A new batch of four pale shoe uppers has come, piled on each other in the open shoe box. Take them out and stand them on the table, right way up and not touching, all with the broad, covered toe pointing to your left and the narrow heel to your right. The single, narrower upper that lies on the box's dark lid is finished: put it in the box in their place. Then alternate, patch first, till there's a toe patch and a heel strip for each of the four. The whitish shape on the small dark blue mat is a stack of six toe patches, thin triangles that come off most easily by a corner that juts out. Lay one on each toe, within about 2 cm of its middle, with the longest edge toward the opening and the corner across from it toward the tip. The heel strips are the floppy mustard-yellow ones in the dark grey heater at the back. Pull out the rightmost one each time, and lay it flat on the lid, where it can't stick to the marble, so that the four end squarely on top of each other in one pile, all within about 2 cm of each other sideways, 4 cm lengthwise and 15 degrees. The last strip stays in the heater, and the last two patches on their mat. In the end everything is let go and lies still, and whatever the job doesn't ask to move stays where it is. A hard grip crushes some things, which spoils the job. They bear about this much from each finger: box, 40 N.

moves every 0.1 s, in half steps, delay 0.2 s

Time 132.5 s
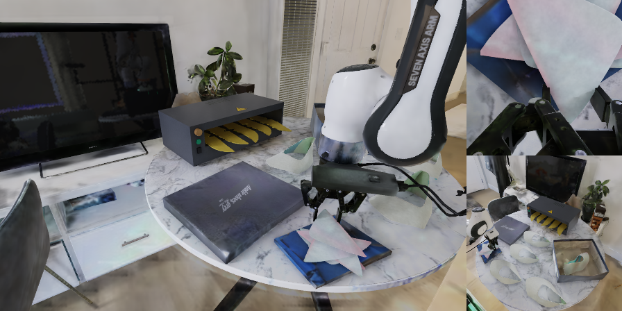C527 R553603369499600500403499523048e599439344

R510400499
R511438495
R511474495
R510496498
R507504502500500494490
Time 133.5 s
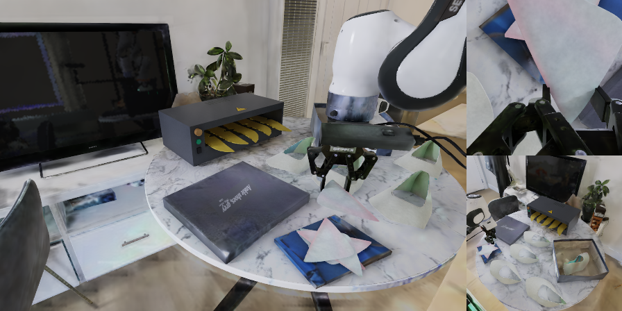C527 R555586370500600500402500522048e614428337

R495502503
R499504502
R500504502
R500504500
R500504500
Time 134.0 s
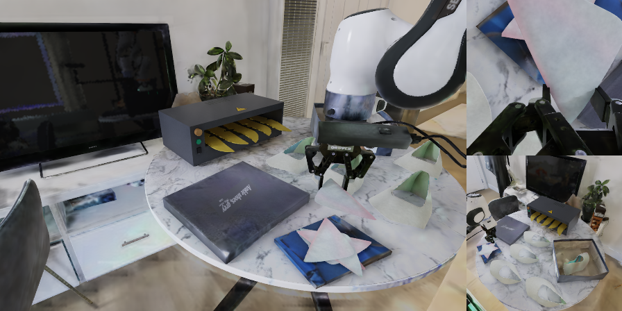C527 R554585371500600500402500522048e614428337

hold
hold
hold
hold
hold
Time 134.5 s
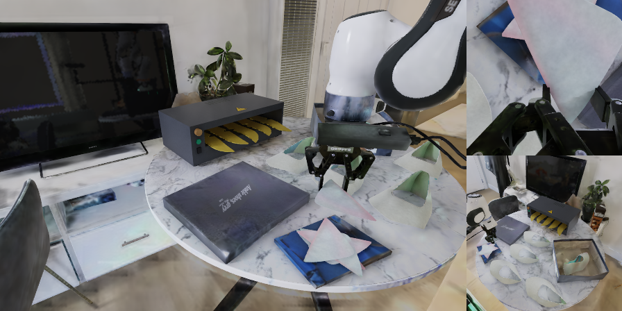C527 R555586371500600500402500522048e613429338

R491498529500494502490
R484498558500490502490
R476500585500484500490
R476502601500480500490
R475504604500478498490
R481506579498482499490
R478506576498482499490
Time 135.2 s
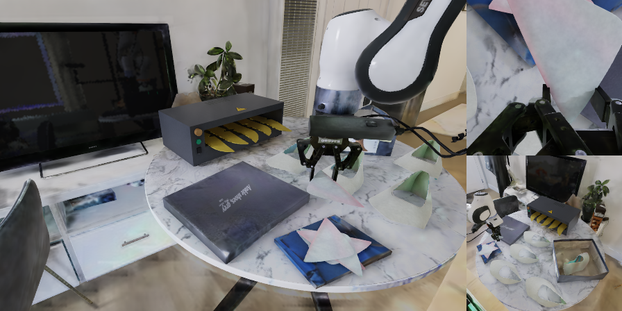C527 R551585383499600501401499515048e611431341

R476506576496480499490
R472504584496478499490
R476504568496482501490
R472506569496482501490
R469506570494480501490
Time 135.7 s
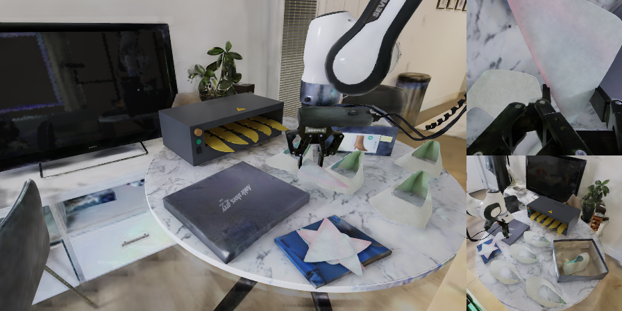C527 R547585400501600502400501504048e607435348

R465506579494478501490
R469506564494484501490
R468506568494484501490
R466508569492482502490
R462506578493478504490
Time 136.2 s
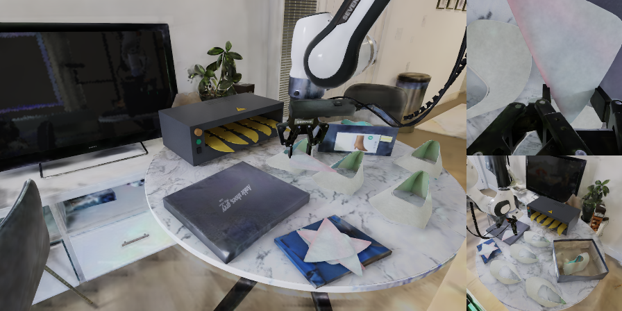C527 R544584413501600503400502495048e604439353

R467506564493482504490
R466508567493482504490
R462508570493480504490
R458506579493478504490
R463506563493482504490
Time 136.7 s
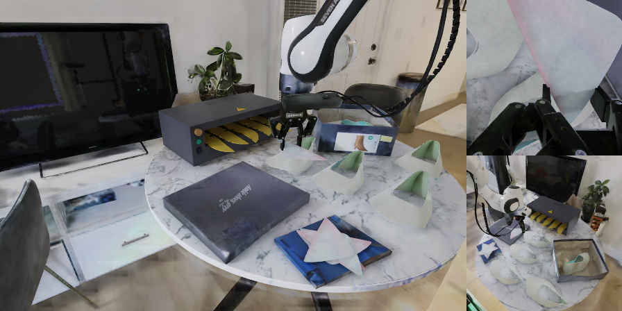C527 R540584429502600503401502483048e601445360

R462512568493482504490
R460516570493480504490
R456520579493478504490
R463518563495482505490
R467536550495486505490
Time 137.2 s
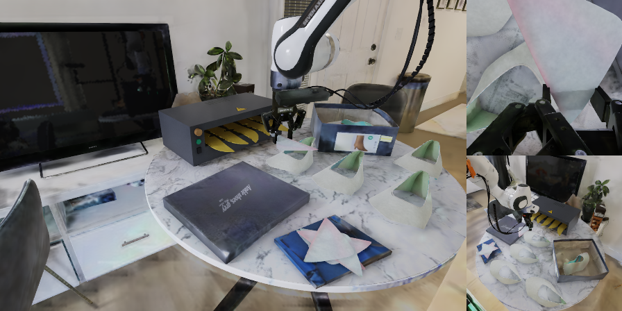C527 R537585441502600502403503474048e598451366

R471550532493490506490
R474556521493492504490
R475552517493492506490
R477544514493492506490
R480532509495494505490
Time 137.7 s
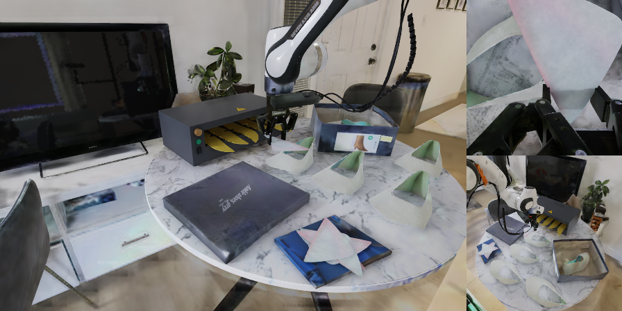C527 R534593450503600502405503470048e595460372

R481524505495494505490
R482520501496496507490
R483520498496496507490
R484520496496496507490
R485518498496496507490
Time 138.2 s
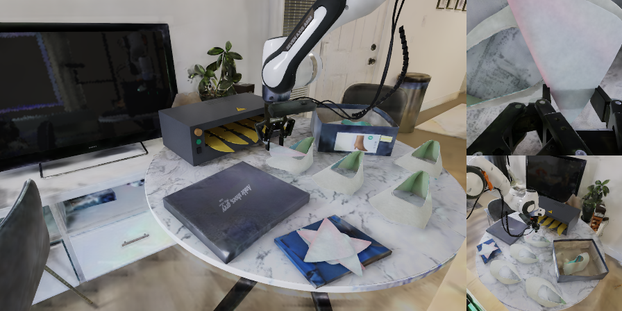C527 R534597451503600502405504469048e593464374

R485518498496496507490
R483514498496496507490
R483510498496496509490
R485506498496496509490
R485504498496496509490
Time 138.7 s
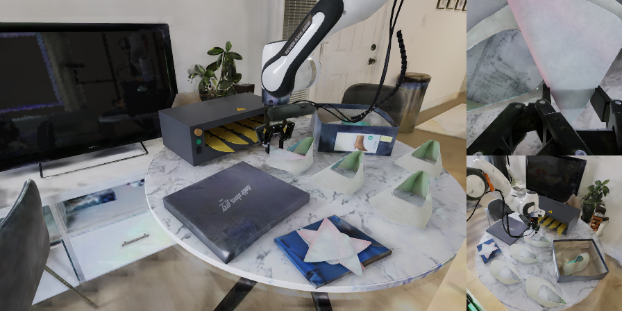C527 R534599451504600501405504469048e593466375

R485504498496496509490
R485504498496498509490
R485504500498498507515
R490502501499498504515
R494502500500500502515
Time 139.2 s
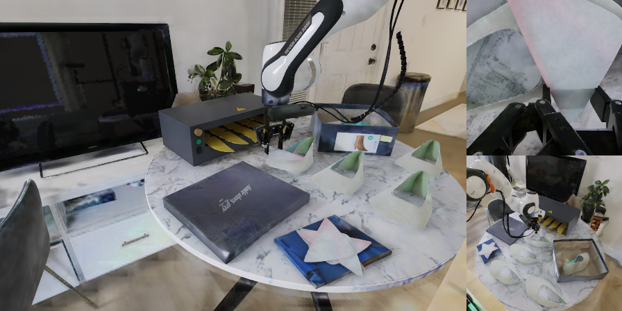C527 R533600450501600500405501468048e593466375

R496502499500500502509
hold
hold
hold
hold
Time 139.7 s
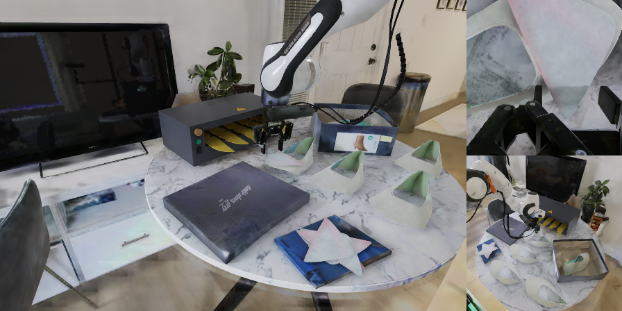C527 R531600451500600500406500467063e594466376

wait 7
R502470500
R502442500
R507398513504496501500
R516362523509490502500
R535372539511486501500
R554396548513482501500
R564428558512480499500
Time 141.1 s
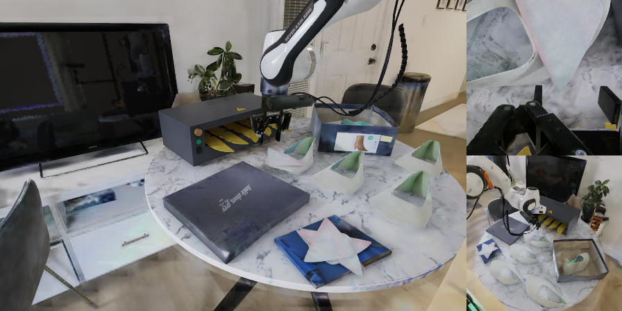C527 R529586456495600505407497464063e596462375

R567466567514480498500
R561490575516480500500
R555504579517480502500
R539508556513484501500
R532514560513484501500
